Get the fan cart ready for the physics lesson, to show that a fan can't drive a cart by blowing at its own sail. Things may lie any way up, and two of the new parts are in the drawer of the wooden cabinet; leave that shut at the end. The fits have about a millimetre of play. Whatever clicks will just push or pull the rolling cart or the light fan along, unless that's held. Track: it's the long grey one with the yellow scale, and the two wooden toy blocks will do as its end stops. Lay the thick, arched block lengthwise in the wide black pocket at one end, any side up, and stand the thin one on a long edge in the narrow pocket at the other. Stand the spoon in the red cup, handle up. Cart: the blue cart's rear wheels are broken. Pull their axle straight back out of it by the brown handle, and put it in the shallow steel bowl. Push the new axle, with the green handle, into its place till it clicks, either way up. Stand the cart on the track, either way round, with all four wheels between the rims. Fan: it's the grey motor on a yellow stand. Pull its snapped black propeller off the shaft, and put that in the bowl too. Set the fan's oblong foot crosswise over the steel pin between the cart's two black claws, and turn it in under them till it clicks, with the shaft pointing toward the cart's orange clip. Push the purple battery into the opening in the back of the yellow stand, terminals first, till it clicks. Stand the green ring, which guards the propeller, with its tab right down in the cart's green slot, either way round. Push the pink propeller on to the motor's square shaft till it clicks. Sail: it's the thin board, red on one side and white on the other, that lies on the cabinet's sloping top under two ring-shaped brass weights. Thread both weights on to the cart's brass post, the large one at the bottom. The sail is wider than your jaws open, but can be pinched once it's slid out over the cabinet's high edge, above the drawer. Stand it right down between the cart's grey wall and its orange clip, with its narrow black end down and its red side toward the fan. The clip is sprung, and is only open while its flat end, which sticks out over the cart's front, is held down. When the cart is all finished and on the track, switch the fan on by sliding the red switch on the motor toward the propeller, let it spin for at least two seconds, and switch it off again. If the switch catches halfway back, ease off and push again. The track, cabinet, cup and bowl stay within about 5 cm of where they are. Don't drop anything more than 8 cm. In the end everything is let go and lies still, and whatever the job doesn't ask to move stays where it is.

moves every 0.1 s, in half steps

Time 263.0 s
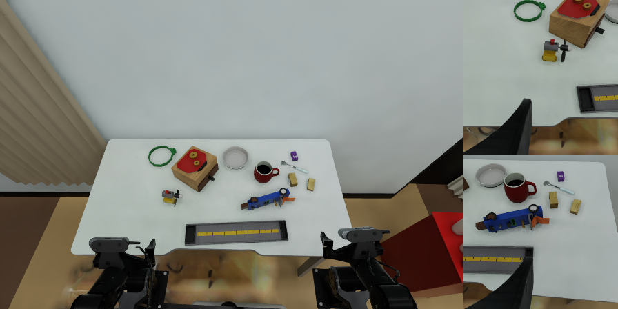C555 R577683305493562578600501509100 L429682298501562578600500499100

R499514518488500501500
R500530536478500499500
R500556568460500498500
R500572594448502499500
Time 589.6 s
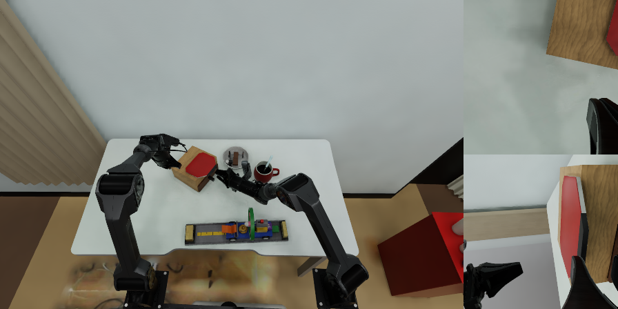C555 R481736385418520554517598489026 L432722386504598521592504461000

R496492502 L491492511
R498496500 L490492509
R498496502 L489490509
R500496502 L490492509
L491492511
L491492511
L490492509
L490492509
L491492511
L491492511
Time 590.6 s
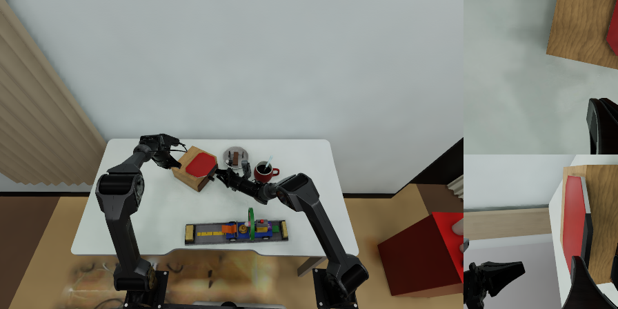C555 R481735385418519554517598491026 L432722386504598521592504461000

R490500509 L489492509
R481502515500500502500 L489492509
R471506520 L490492509
R465512520 L491492511
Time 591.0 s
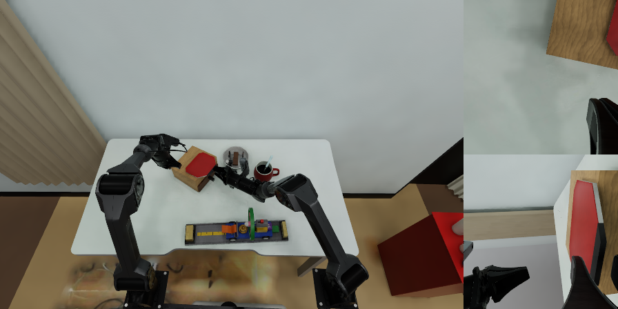C555 R478734389418516554515599493026 L432722386504598521592504461000

R465514516494500498500 L490492509
R471514512494500498500 L490492509
R480514507 L491492511
R486514503 L491492511
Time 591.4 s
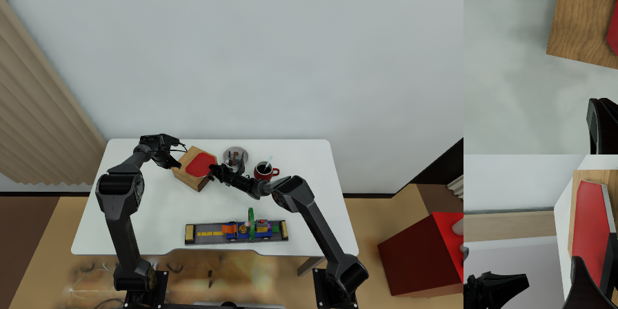C555 R474735391418517554515599492026 L432722386504598521592504461000

R490512501 L491492511
R492510498 L490492509
R494508496496500498474 L490492509
R494510496496500498474 L490492509
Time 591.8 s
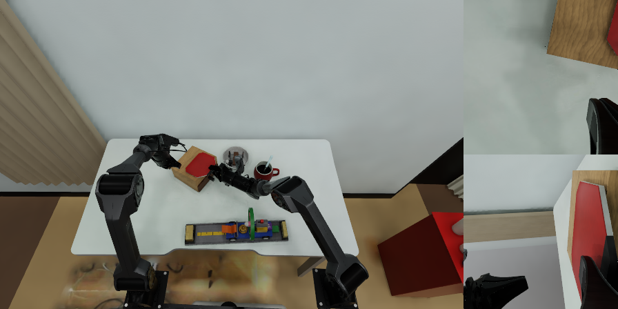C555 R473735392418517554515599492012 L432722386505598521592504461000

R496510496496500498489 L492492508
R496506496 L492492508
R496502498 L492492508
R496500498 L492492508
R496488498 L512484505500486492500
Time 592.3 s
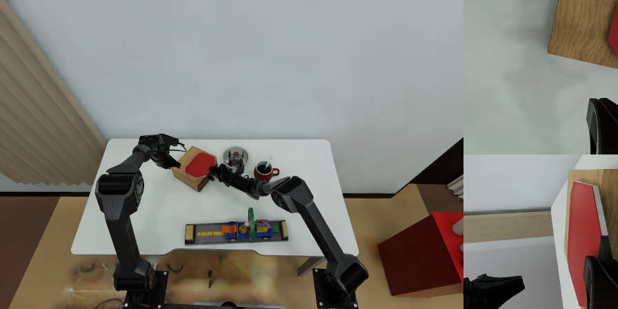C555 R473737392418518554516598491005 L432722386505598522593504462000

R496478496 L534478500493476484500
R506456494492502500496 L572466490482458471531
R517436487488504501496 L603458478472446460531
R551428477481518491496 L624454470467438452521
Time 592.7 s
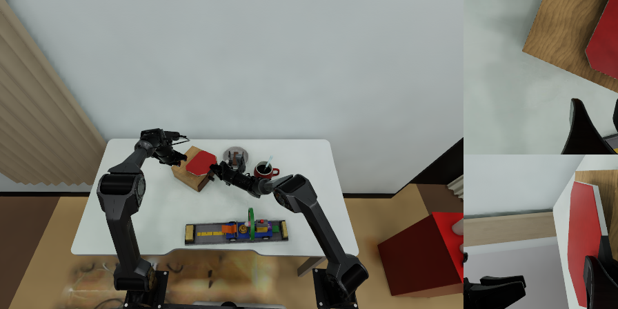C555 R475730391419521555516598487005 L442717386515597516598487486029

R580430469477528479496 L630456466465434450500
R602434464472538472496 L630456466463434450500
R608438459470542470496 L628452468463434450500
R612440455464544472496 L628448470465434450500
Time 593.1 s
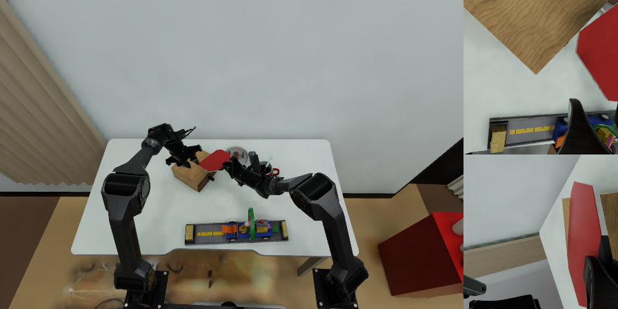C555 R492717385437540566525592469005 L462710381537592509588462528031

R613442453459544478496 L630446470465434448500
R613444451451540489496 L630448470465434448500
R611444447446538499496 L628452468463434450500
R609448447441534512496 L625454472465436452500
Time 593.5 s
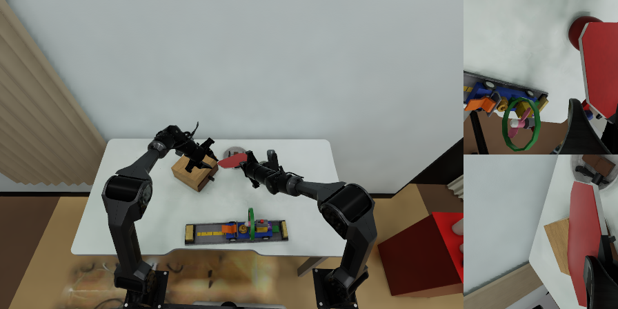C555 R507707379454558567521581445005 L480702377556582509562451561031

R609450449439532520496 L621454475467436452500
R589460453442524530496 L605460480471444458500
R569466456446518537496 L589466483476452463500
R542476463452512539496 L563476488482466475500
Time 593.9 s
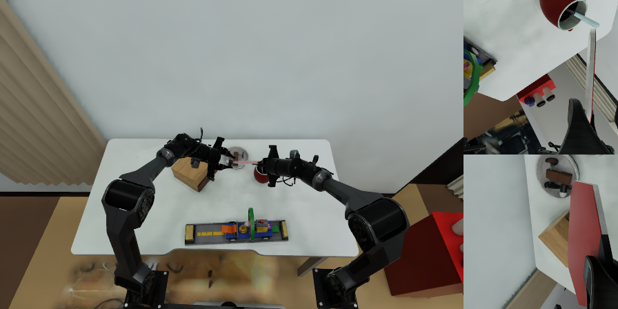C555 R524698373456570556498561421005 L497696374569570518526451583031

R524482472458506539496 L544484491487478483500
R509486481474502528496 L524492495493488490500
R499488488487498515496 L512496493496494496500
R495492490496498506496 L508498494
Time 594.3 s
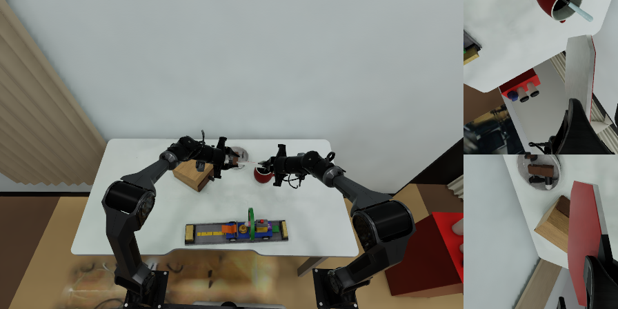C555 R528696371447571546486546412005 L502694374572566523514454588031

R494494492 L506500494
R494494492 L506502494
R496496492 L506502494
R496496492 L506502494
R496496492 L506502494
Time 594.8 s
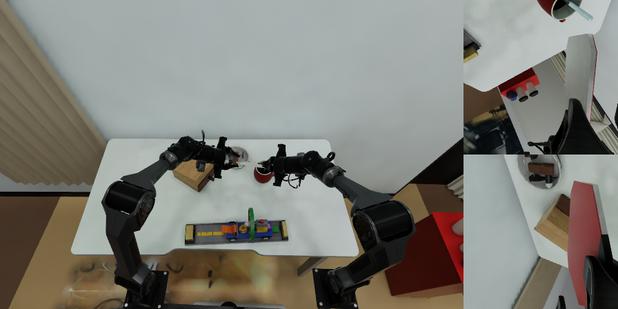C555 R528696371447571546486546412005 L502694374572565523514454588031

R496496492 L504502494
R496496492 L502502496
R496496492
R496498492
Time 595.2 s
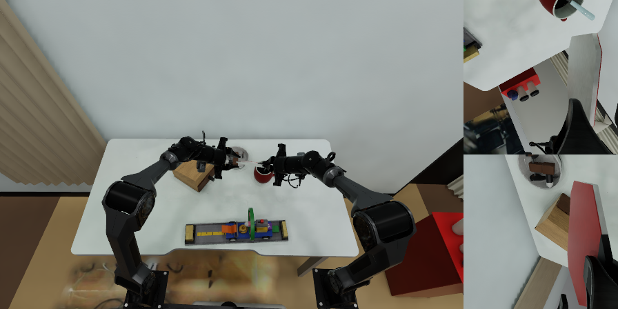C555 R528696371447571546486547413005 L503694373572566522514455588031

R498500494
R498500496
R500502496
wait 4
L508506504
L517512509502502500500
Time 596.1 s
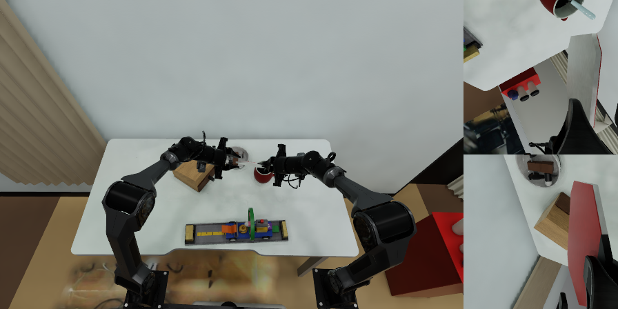C555 R527696370446571545486546412005 L503694373572566522514455588031

L521518513
L523520517
L521514519
L517508517
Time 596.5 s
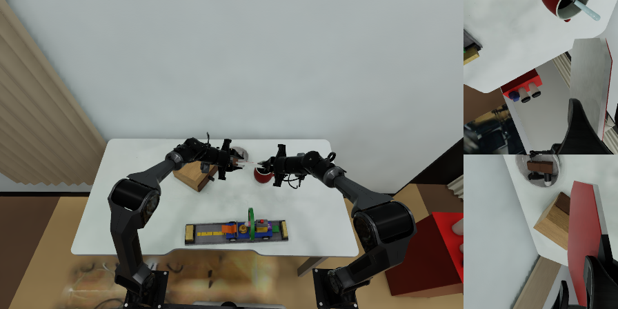C555 R527696370446571545486546412005 L506697374572566521515455588031

L515508515
L515510513
L515510513
L513506513
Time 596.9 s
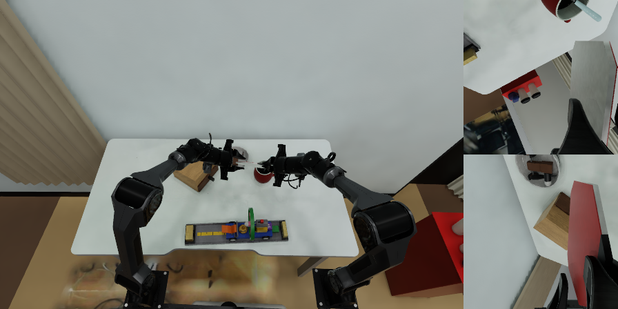C555 R527696370446571545486546412005 L508699375572566522515455588031

L513504511
L509502510
L507502510
L507502510502500500469
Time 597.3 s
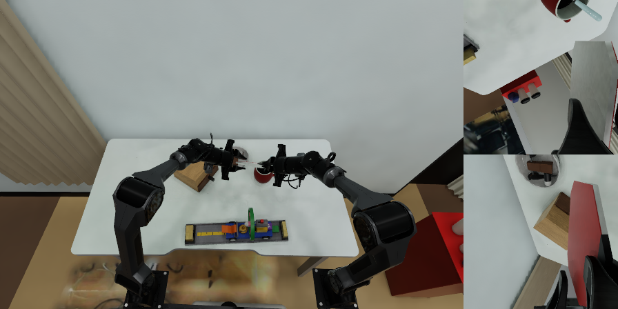C555 R527696370446571545486546412005 L509699375572566522515455588023

L507502510502500500469
L505500510502500500484
L504502508
L504502506
L504502508
L504502506
L504502506
L504502506
L504502506
L504502506
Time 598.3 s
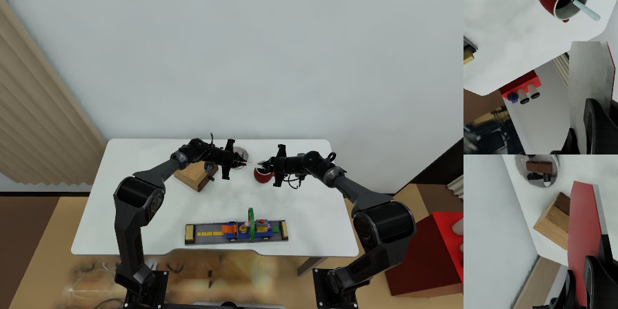C555 R527696370446571545486545412005 L509699375572566522515454588005

L502502506
L502502504
hold
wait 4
R498498500500500500523
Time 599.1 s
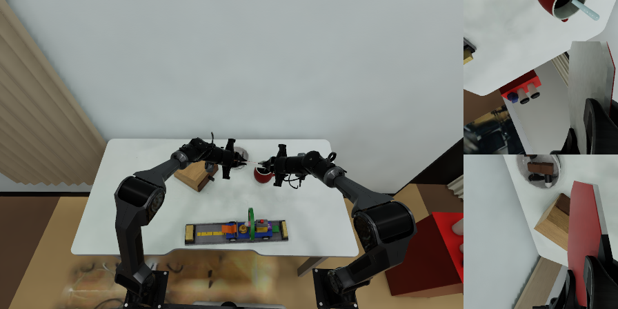C555 R528696370446571546486546412008 L510699376572566522515454588005

R498498498500500500523
R498498500500500500516
L498496500
R506502504 L498494500
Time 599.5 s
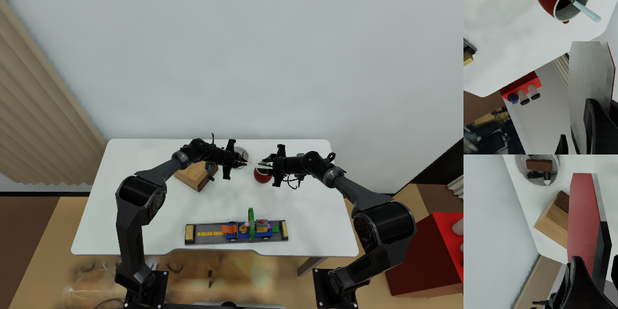C555 R527695370446571545485545412026 L510700376572566522515454588005

R506502504 L498494500
R506502504 L498494500
R512494497 L498494500
R518484493 L498494500
R529472482 L498494500
R541468476 L498494500
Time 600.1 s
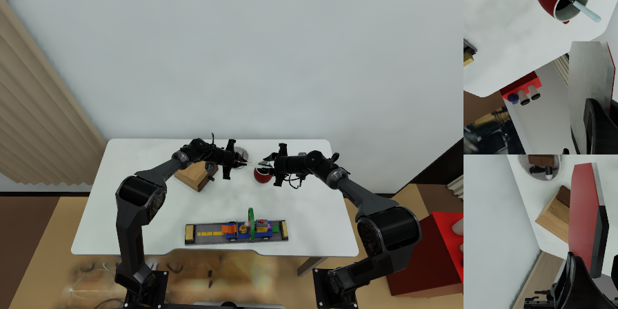C555 R527692369444569546485546412026 L510700376572566522515454588005

R541476478 L498494502
R533488482 L498494502
R529492484 L498496502512506507496
R531490484 L498498502523512513496
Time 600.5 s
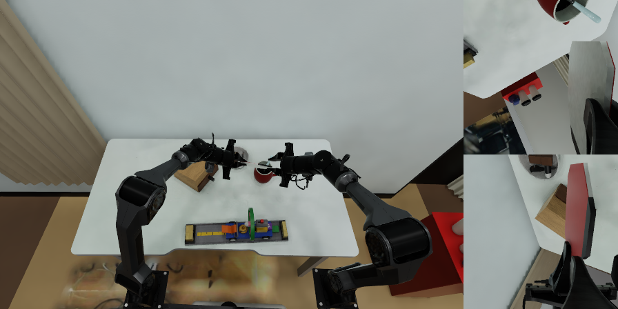C555 R531686365444569546485546412026 L510700376571567522517453586005

R531490486498498494500 L500500502542524526496
R529492488498498494500 L502502502556532535496
R524498497501492490500 L502506500565538542496
R518498507505490488500 L500508500569540544496
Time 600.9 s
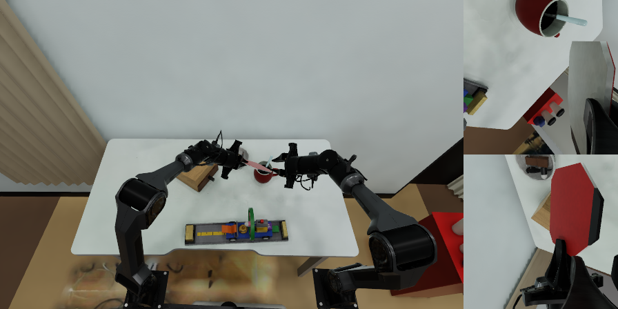C555 R534684363444571543488545412026 L510700377563571531541435564005

R513502517509486485500 L498512500569540546496
R509508523509482483500 L496510502569540546496
R508514526509480481500 L496508502569540546496
R508518526509480481500 L498508502569540546496
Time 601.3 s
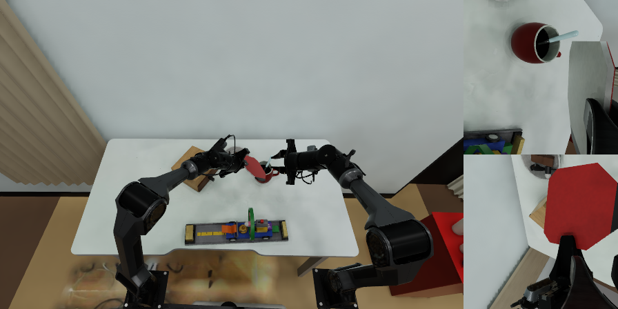C555 R533683365444572542498550413026 L510702377555572543566431530005

R508518526509480481500 L498506502571540544496
R508518526509480481500 L500506504571540544496
R507516524509480481500 L498504504571540544496
R507516524509480481500 L500502504571538544496
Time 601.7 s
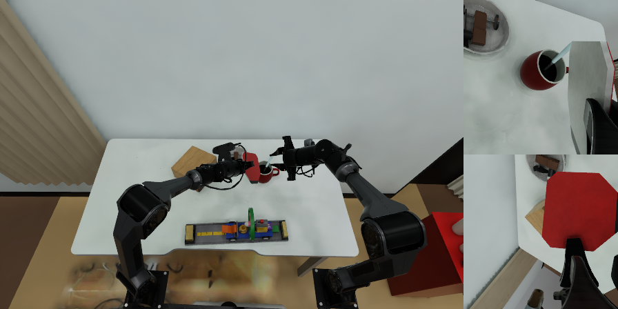C555 R533684368446574540511554416027 L511703377550565557584446489005

R505516524507480482500 L500500504571540546496
R505518524507478482500 L502498504573540544496
R503518524509478481500 L502500504573540544496
R503518524509478481500 L504504502571540544496
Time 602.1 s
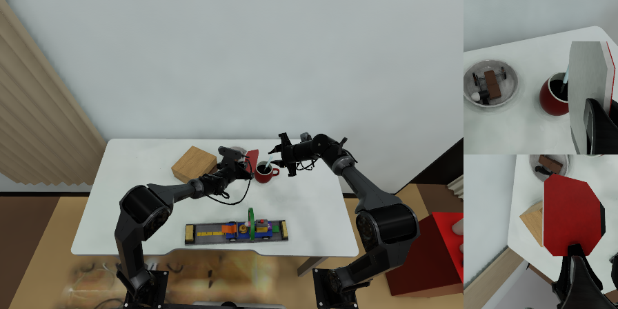C555 R533685372447576538524556421027 L511703378550552569586479454005

R503518524509478481500 L504508500569540546496
R503516524509478481500 L504508498569542546496
R505516524509478479500 L506508498569540544496
R505516524509480481500 L504506498569540542496
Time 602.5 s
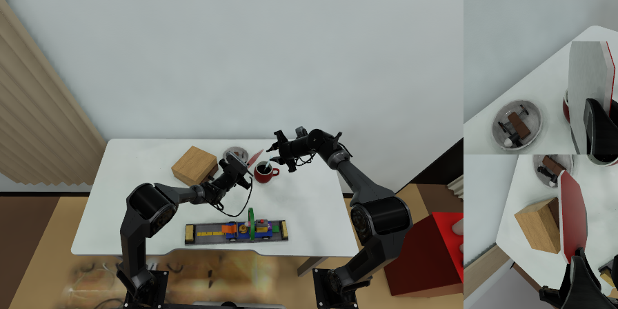C555 R532686376449578536538558428027 L512704378557536574570526433005

R503520522509482481500 L502506500558532537496
R501522522507482484500 L498504500550528531496
R499526522505486486500 L496504500535520522496
R499530520503490490500 L496506498525514517496
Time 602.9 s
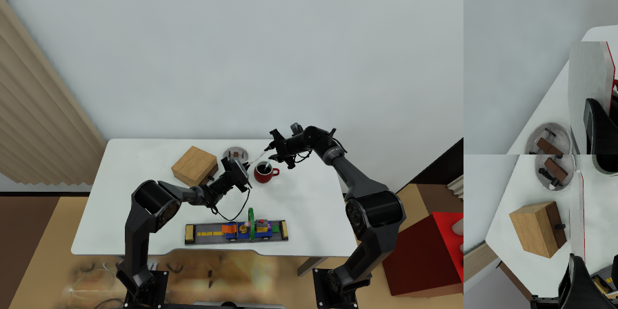C555 R531688378451580534548558434027 L513704378563527573553554434005

R497534518504494492500 L496508498513506509496
R495536520504496494500 L494508498506502504496
R493536524504498496500 L492508498
R493536524 L494508498
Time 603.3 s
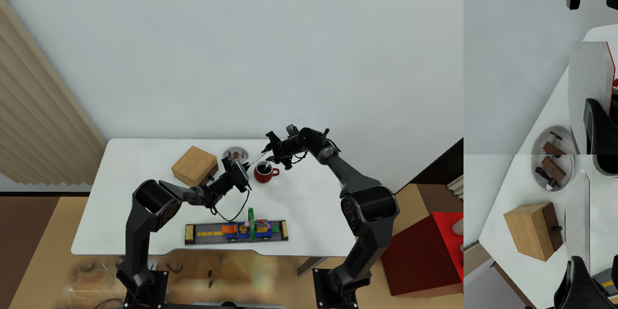C555 R529692379451581533550557435027 L513704378564526572550558435005

R497526520 L492508498
R501514516 L494508498
R505508514 L494506500
R507506512 L492508500
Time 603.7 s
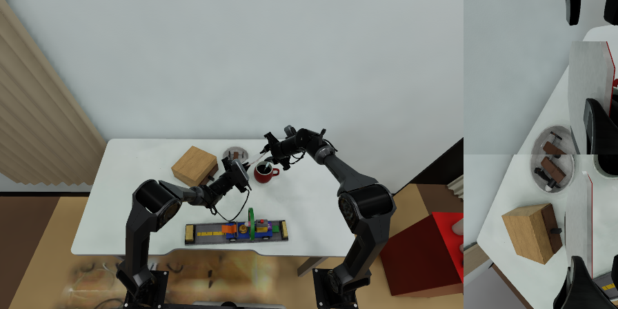C555 R528695381452581533551556435027 L513704378564526572550558435005

R507506512 L492508500
R507506512 L494506500
R507506512 L494506498
R507506512 L494506498
R507506512 L494508498
R507506512 L492506500
R507506510 L492506500
R506504508 L494506500
R504502504 L494506498
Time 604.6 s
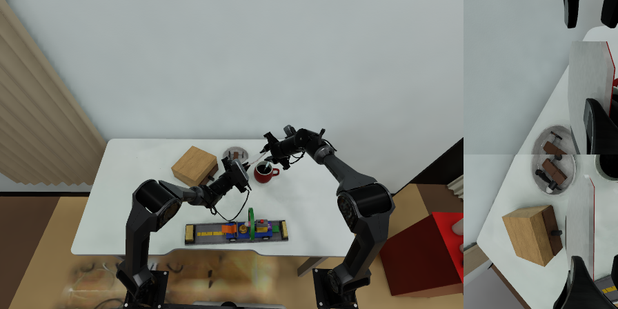C555 R528696381452581533552557436027 L513704378564526572550558435005

R504500502 L494506498
R504500502 L494506500
R504502502 L494506500
R504500502 L494506500
R504500502 L494506498
L494506498
R504502502 L494506498
R504502502 L494506500
L494506500
L494506500
L494506498
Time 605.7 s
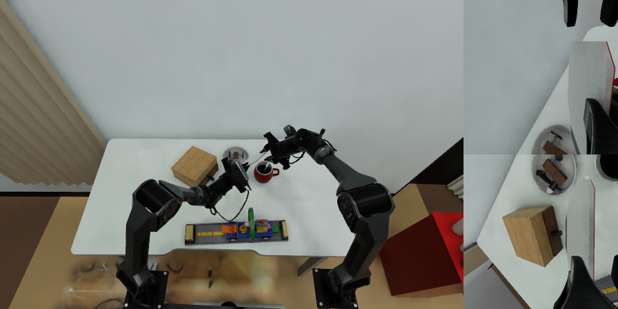C555 R528696382452581534552557436027 L513704378564526573550558435005

L496504498
L496504498
L498504500
L498504500
L498504500
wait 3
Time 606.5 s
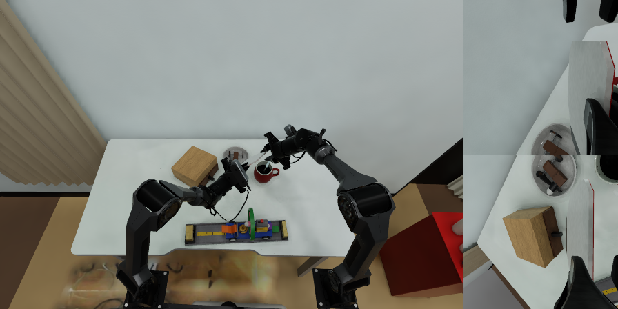C555 R528696382452581534551557436027 L513705378564526573550558436005

hold
hold
hold
R496512506
R493524510
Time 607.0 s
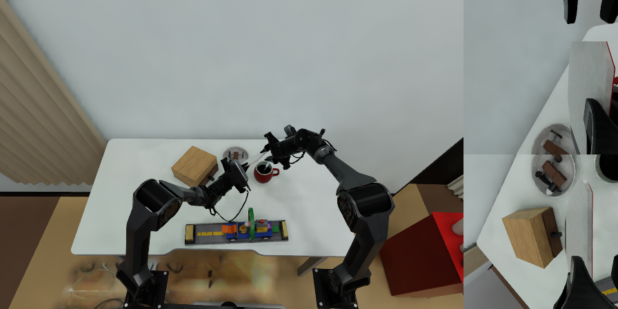C555 R528696382452581534552557436027 L512705378564526573550558436005

R489528515502502500500
R485526515
R485520513
R484516507
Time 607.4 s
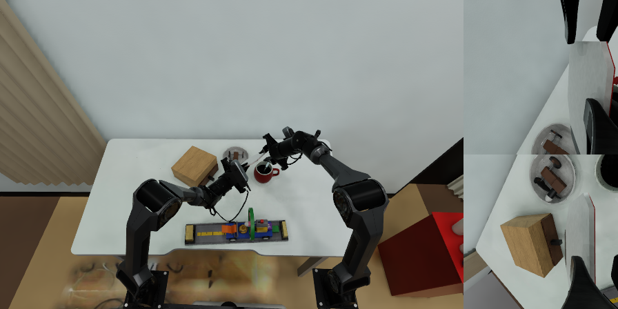C555 R528702385454581535551557435027 L512705378564526573550558436005

R484512505
R484508505
R484508505
R484504505
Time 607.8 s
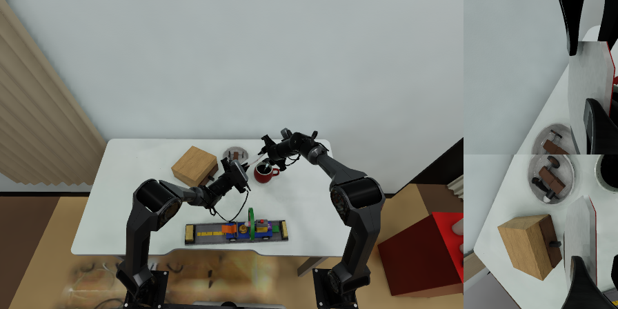C555 R527705385454582534551556435027 L512705378564526573550558436005

R486500505
R486500505
R486496505
R488494505
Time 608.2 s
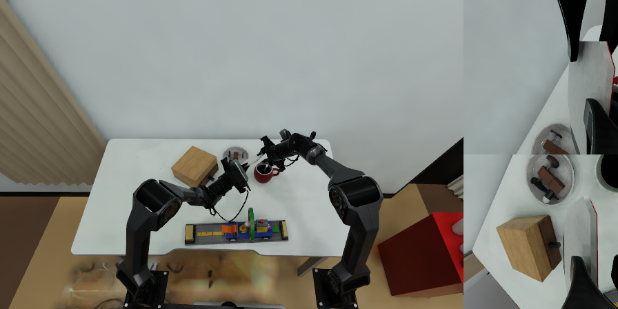C555 R526706386454582534551556435027 L512705378564526573550558436005

R488492505502498502473
R488492505502498502473
R490492503502498502488
R492496498
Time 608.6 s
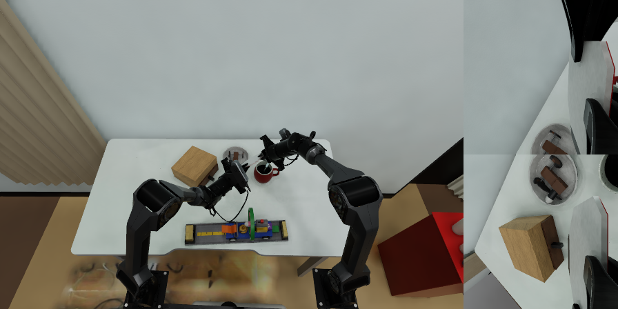C555 R525705386453581535551557435005 L513705377564526572550558435005

R492496498
R492496498
R492496498
R492496498
R494496498
R494496498
R494498498
R494498498
R494498498
R494498498
R494498498
R496498498
R496498498
R496498496
R496498496
R496498498
R496498496
R496498496
R498498496
R496498496
R496498496
R496498496
R496498496
R498498496
R498498496
R498498496 L500500498500500500524
R498498496 L498500498500500500524
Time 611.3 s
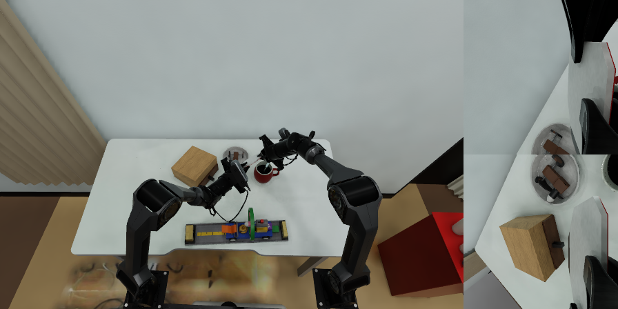C555 R524705386453581535551557436005 L512705378564526573550558436019

L498498498500500500516
R506498502
R506498504
R506498504
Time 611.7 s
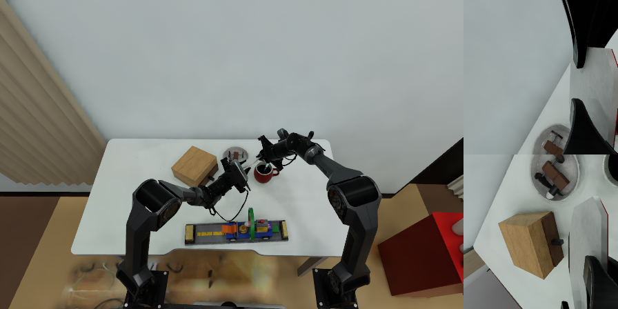C555 R524705386453581534552557436005 L512705378564525573550558436027

R504498504 L500504498
R504498504 L491502490
R504498504 L483498481
R504498504 L472494468
R504498504 L463488458
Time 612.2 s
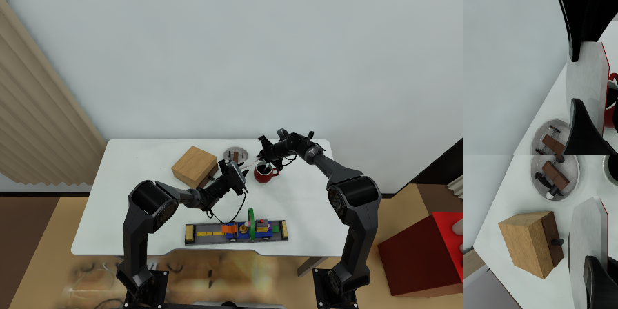C555 R524705386453581534552557436005 L509704374564526572550557435027

R504498502 L468488464
R504498502 L476488473
R504498502 L472494468490496499500
R502498502 L463498458480490497500
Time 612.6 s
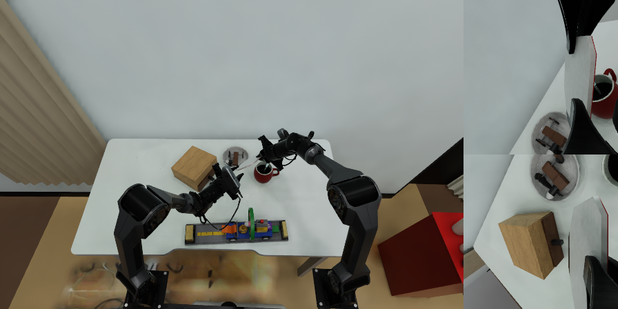C555 R524705386453581534552557436005 L505702370563527573551557435027

L453504447468484494500
L448510441459480492500
L448512437453478489500
L448512437449476485500
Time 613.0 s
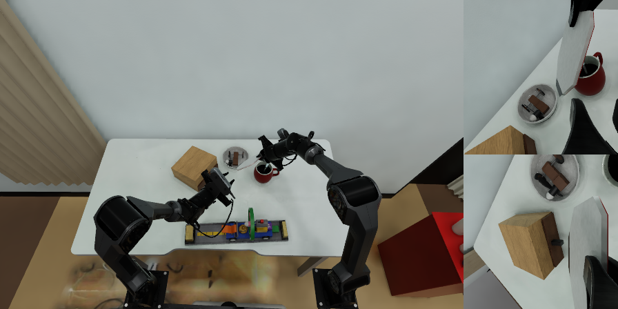C555 R524705386453581534552557436005 L495701361556539573563538432027

L448512435447472481500
L448514435445470477500
R493488482502496494496 L450516435440466476500
R484480463503490488496 L450518435438462472500
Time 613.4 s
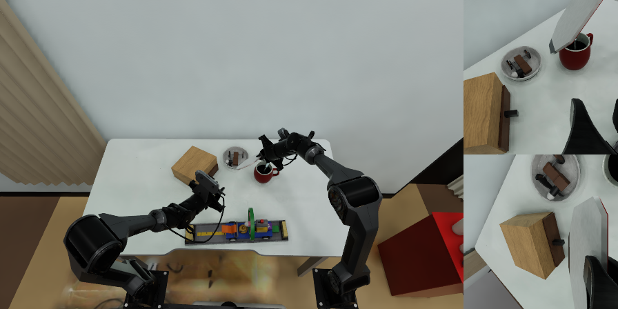C555 R524704385453581535552557436005 L486701351548554569579508439027

R469464426507478476496 L454524439434458470500
R456456394508466465496 L458530442430456470500
R451450381508462461496 L465540452426454470500
R453450379508462459496 L470546460422450473500
